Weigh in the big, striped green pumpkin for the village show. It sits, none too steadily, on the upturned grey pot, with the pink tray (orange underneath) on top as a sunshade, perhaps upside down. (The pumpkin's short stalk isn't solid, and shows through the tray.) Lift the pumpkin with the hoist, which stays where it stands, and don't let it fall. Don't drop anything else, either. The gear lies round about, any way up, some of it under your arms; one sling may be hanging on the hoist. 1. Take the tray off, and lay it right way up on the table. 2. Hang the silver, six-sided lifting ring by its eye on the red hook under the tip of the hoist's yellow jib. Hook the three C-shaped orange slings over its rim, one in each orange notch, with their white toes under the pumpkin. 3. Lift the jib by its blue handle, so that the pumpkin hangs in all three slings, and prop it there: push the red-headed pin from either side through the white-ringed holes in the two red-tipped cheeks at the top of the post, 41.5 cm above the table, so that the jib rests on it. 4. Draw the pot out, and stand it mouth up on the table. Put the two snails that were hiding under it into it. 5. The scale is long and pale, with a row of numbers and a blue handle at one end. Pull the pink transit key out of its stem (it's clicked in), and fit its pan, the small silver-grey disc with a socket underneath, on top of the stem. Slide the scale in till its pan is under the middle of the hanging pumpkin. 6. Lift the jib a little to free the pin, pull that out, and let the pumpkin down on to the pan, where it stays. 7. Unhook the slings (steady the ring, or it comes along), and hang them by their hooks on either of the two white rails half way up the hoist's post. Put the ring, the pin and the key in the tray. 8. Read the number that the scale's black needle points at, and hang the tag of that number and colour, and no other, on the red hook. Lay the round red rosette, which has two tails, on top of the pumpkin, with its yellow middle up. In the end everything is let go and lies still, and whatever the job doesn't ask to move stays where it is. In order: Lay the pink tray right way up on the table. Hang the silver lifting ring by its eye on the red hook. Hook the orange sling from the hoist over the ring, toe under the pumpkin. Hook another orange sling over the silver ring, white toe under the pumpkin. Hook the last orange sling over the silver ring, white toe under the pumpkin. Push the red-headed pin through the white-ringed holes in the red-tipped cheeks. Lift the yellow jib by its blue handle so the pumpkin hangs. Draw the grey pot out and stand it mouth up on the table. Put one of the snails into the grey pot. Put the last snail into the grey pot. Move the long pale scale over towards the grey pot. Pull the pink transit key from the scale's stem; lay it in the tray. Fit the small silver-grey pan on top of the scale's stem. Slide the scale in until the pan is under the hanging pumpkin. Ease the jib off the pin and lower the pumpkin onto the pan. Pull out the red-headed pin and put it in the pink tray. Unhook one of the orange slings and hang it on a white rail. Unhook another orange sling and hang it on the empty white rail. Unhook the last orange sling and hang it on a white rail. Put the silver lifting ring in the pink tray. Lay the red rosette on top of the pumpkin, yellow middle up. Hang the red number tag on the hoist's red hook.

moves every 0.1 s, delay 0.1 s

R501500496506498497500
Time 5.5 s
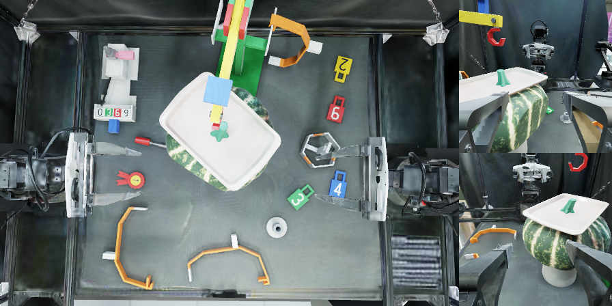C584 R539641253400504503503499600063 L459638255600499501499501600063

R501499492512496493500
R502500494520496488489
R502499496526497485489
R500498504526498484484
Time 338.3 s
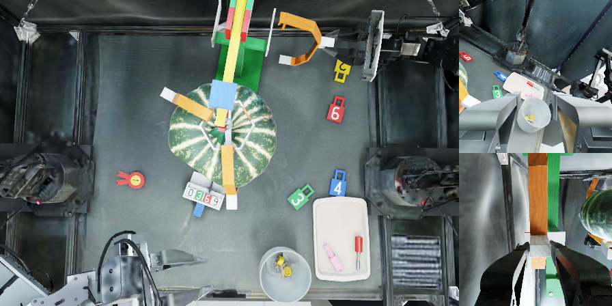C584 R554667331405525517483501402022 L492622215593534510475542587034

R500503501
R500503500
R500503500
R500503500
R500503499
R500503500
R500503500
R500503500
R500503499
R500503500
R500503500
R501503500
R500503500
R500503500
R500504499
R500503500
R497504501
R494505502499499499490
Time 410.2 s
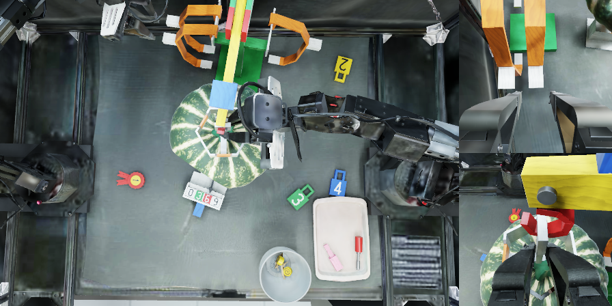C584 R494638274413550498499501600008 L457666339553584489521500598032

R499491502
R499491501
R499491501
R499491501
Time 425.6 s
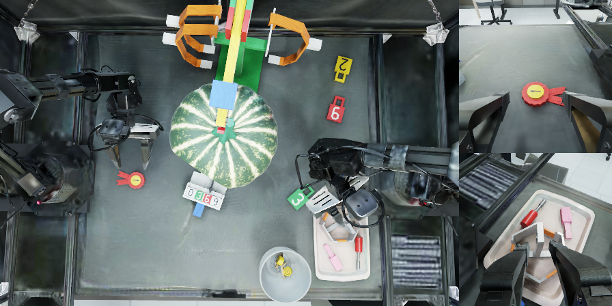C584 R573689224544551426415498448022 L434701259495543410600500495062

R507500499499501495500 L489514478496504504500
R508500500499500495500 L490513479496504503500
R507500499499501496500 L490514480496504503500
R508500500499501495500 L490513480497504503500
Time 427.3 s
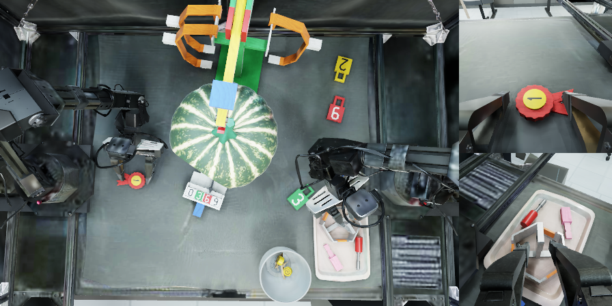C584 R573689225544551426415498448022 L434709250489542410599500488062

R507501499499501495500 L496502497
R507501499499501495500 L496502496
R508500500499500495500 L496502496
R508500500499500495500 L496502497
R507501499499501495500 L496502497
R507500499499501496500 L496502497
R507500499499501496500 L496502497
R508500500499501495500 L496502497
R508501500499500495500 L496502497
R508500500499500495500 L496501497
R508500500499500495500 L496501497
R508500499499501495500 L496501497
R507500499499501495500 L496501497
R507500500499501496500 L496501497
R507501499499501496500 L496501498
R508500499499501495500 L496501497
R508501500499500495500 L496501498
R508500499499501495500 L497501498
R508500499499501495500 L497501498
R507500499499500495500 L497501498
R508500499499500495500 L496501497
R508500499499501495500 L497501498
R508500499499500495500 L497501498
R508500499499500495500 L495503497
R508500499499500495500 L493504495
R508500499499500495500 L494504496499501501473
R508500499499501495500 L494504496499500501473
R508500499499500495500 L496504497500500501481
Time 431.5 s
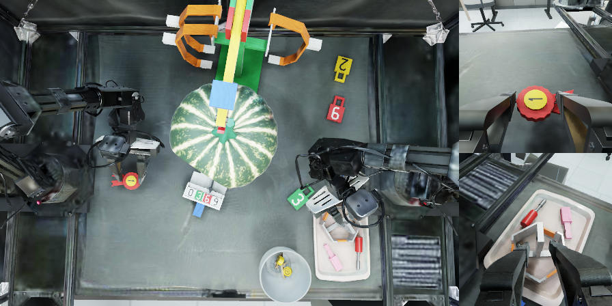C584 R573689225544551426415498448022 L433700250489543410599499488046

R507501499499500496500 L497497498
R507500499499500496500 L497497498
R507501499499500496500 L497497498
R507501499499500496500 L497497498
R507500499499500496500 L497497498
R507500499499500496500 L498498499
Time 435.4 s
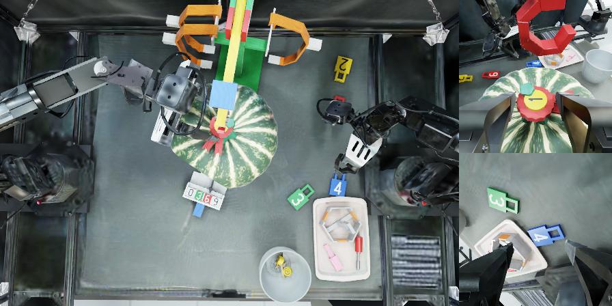C584 R569690263476590464564543564061 L497644278581549469535500593046

R497500549507539487500 L506501503
R499501551508539487500 L506500503
R503502553509539486500 L505500504
R505504554509538486500 L505499504
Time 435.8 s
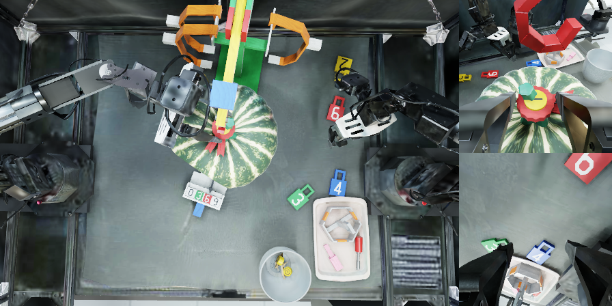C584 R570691278481596482594523523061 L498645277581549469535500594046

R507506554511536486500 L505499504
R509508554512533486500 L505499504
R506516539510521490500 L506500503
R504523525507511494500 L505499503
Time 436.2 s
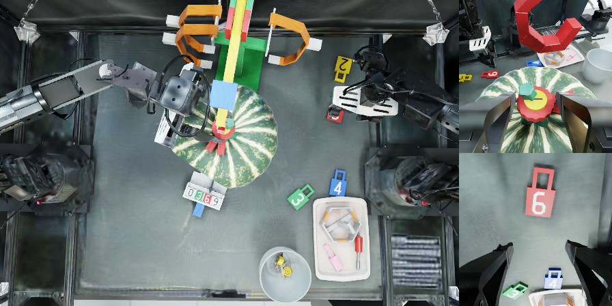C584 R574694294496600497598504480061 L498645278581549469535500594046

R500516515504504498500 L504498503
R500507507 L504498503
R499502505 L504498503
R499500504 L504498502
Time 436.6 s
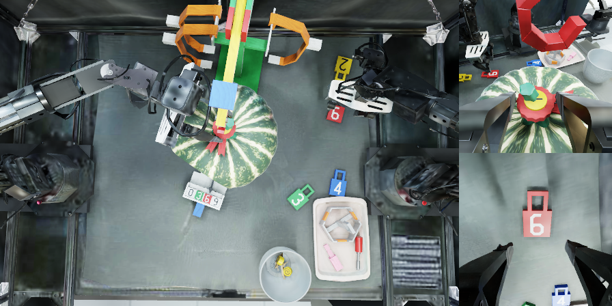C584 R575699298499600500596501473061 L498645278581549469535500594046

R499500504 L504498503
R499500504 L504498502
R499500504 L503497501
R499500504 L503497502
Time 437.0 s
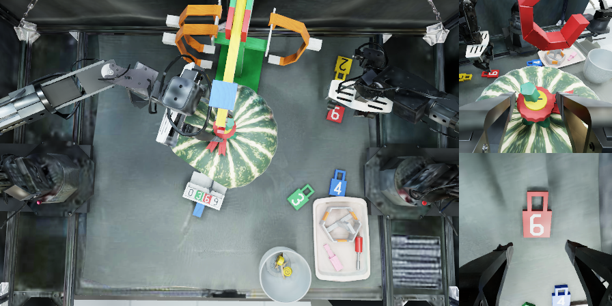C584 R575699298500600500596501473061 L498646278581549469535501594046

R499500504 L503497502
R499500503 L503497502
R498500503 L503497502
R498500502 L503497502
R499499502 L502497501
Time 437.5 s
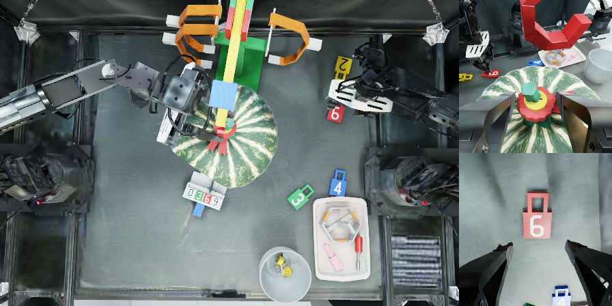C584 R575699298499600501596501473061 L499646278581549470535500594046

R499499503 L501498501
R498499502 L501497500
R498499502 L501497500
R498499502 L501498500
R498499502 L501498500
R499499503 L501498499
R498499502 L501498500
R498499502 L501498500
R499499502
R499499502
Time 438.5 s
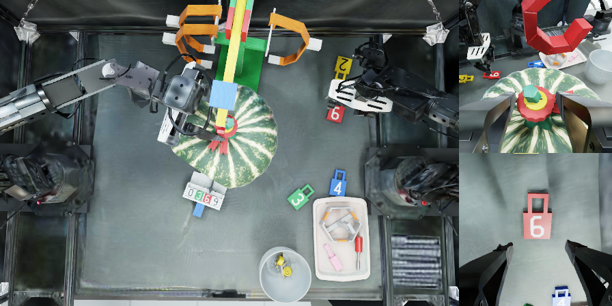C584 R575699298500600501596501473061 L499645278582549470535500594046

R499499502
R499499502
R499499502
R499499502 L498504500499501499490
R498499501 L496506500498502499490
L496509500498502499490
L496512501497501499490
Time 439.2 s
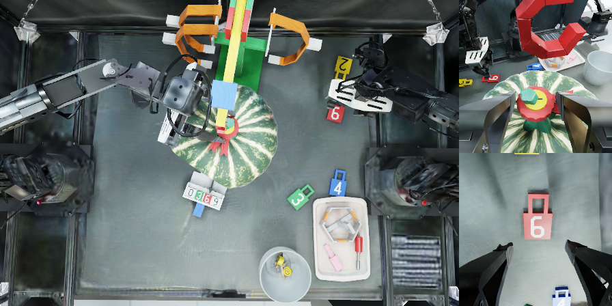C584 R575699298499600501596501473061 L499645277582547468537499593046

L496512503497500499490
L496512502497500499490
L496511502497499500518
L496507502498499501518
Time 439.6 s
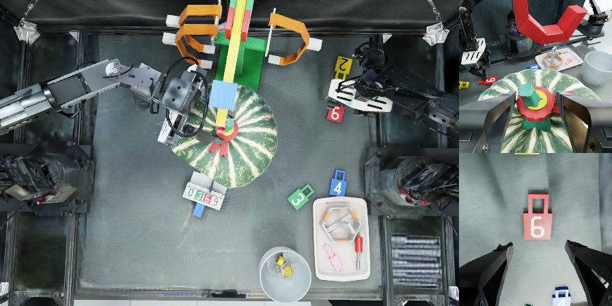C584 R575699298499600501596501473061 L499647277583544466539499592048

L496506503498499501512
L496505503
L496506503
L496506503
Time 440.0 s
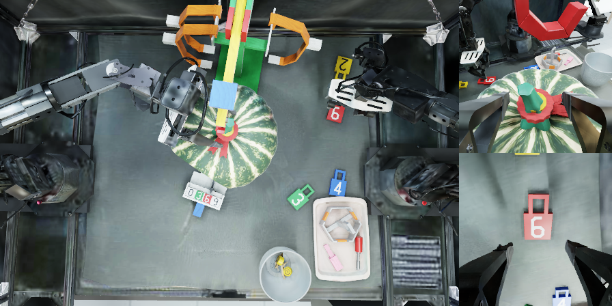C584 R575699299499600501596501473061 L499647277583543465538500592062

L496506503
L490493507500499500500
L483481509501499500500
L477474512
L475469513
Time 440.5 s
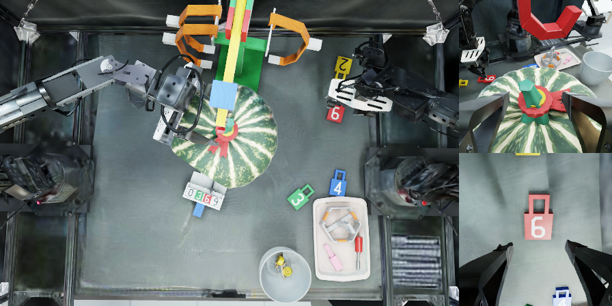C584 R575699299499600501596501473061 L496645278583544465539501592062

L475472512
L475473511
L483482508
L491489505
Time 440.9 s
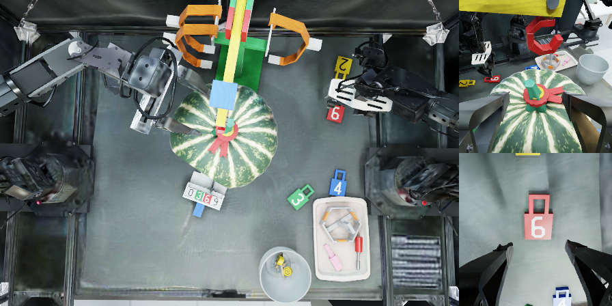C584 R575699299499600501596501473061 L489636282583544465538500592062

L495498502
L496502501499499501500
L496504501
L496503501
L496504501
L496503501
L496503501
L496503501
L496503501
L496503501
L496503501
L497501502
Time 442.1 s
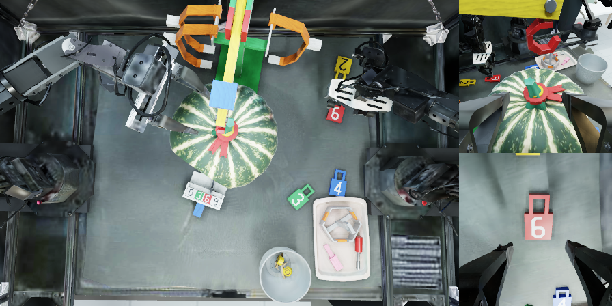C584 R575699299499600501596501473061 L488636282583544465538500592062

L498501501
L497500501
L497500502
L497501502
L497500502
L497500501
L497500502
L497500502
L497500502
L497500502
L497502501
L497500502
R501512494498501499500 L497500501
R502520489497501498500 L497500501
R503521487497501498500 L497500502
R502521490498501499500 L497500501
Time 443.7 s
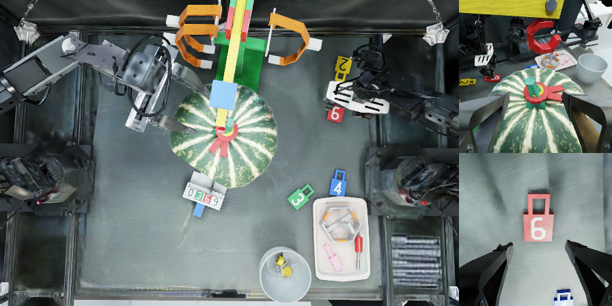C584 R575702298500600501596500473061 L488636282583544465538501592062

R502520493 L497500502
R502518495 L497500502
R502513495 L497500502
R503511495 L497500502
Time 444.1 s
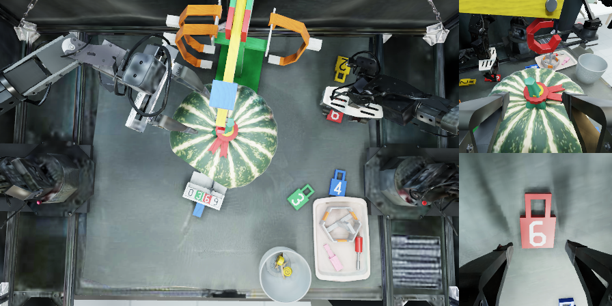C584 R575708296500600500596500472061 L488636282583544465538501592062

R503511495 L498500501
R502511496 L498501501
R502508496
R502503499
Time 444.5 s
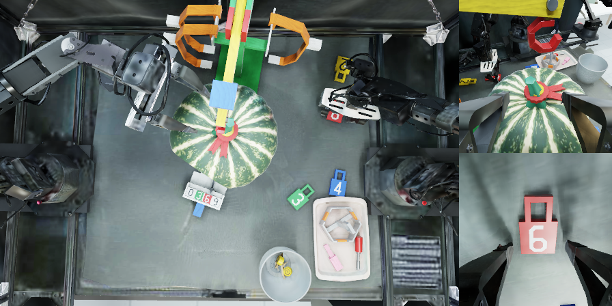C584 R575711296500600500596500472061 L488636282583544466538501593062

R501500501500501500500
R500499502
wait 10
R501502499
R501503498499500500500
R501503498499500500468
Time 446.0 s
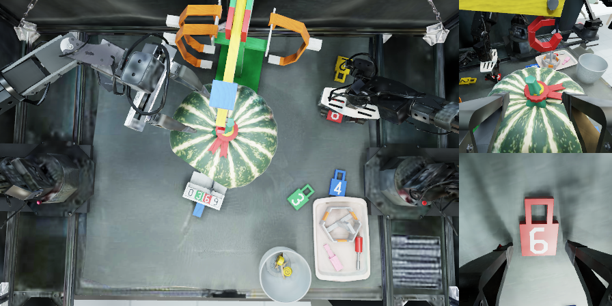C584 R574711296500600500596500471061 L488636282583544466538501593062

R501502498499500499468
R500502498500500500481
R500501499500500500490
R500502498500500500490
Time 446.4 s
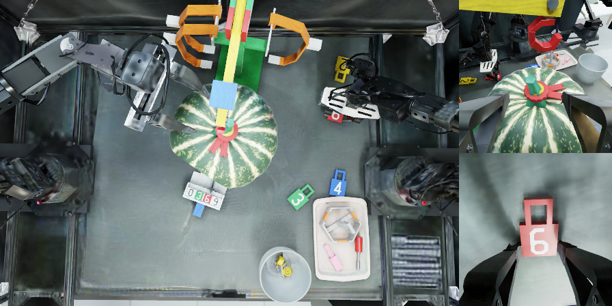C584 R575712297500600499596499470041 L488636282583544466538501593062

R500502498500499500490
R499489499
R498476501501499501490
R497466501
R498465501
R499477500
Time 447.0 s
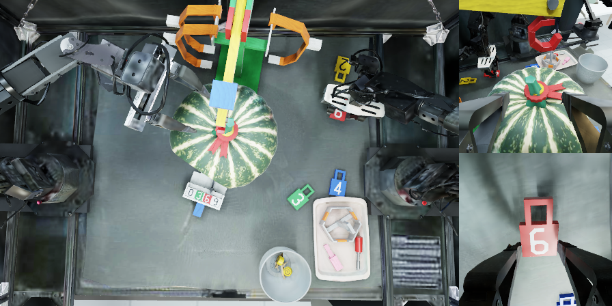C584 R575704297500600499595500470041 L488636282583544466538501593062

R500490500
R499497499
R499498500
R499498500
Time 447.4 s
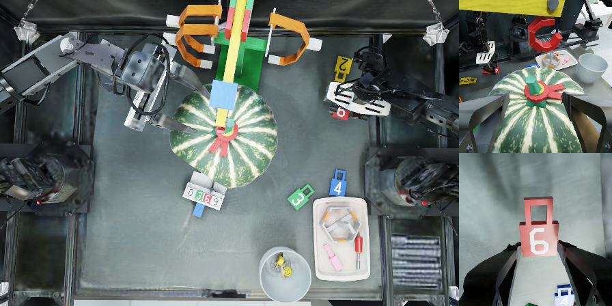C584 R575701296500600499595500470041 L488636282583544466537501593062

R499498500
R499498500
R499498500
R499498500
R499498500
hold
R491487487501499498490 L490498503500494501500
R482476475503499497490 L480494506501487501500
R473460461507496493490 L468490510502479499500
R471451454511494490490 L460489512502475498500
R469441458519489487490 L449489514502470495500
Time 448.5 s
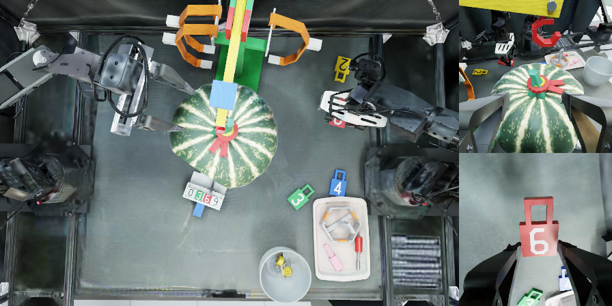C584 R569692288506600504595495469041 L479633284588544481521501598062

R467436464525486485490 L442490515502466493500
R461432472530485487490 L443495513503468491500
R456432476533485490490 L448498512503471490500
R451436477533487494490 L459501511502478491500
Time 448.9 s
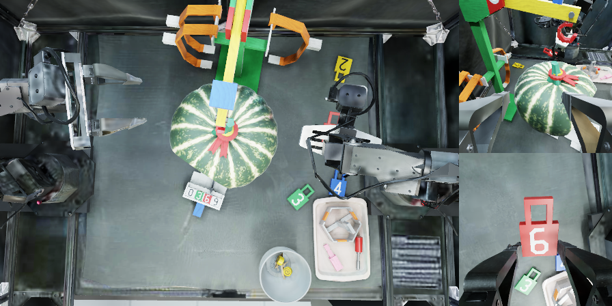C584 R558672276519594530597488479041 L462629287592537513486499599062

R447438475532488497490 L468503510502482493500
R444442472532491500490 L482506508501490497500
R442445468532492502490 L495506506501496500500
R438451467533494504490 L501506505
